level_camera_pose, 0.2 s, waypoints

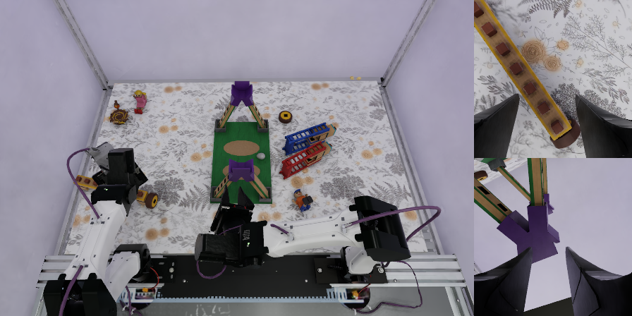R -21 746 334, -18 45 87, -93 -38 0, 36. L -356 843 413, -46 66 59, 77 -4 64, 64. Camera 944, -1 86 51, 100 1 0
R495686333482545587407462500036 L411711353454566559577496564064

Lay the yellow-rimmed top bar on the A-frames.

R495687333481545587407463499037 L403710353437563546557497582065
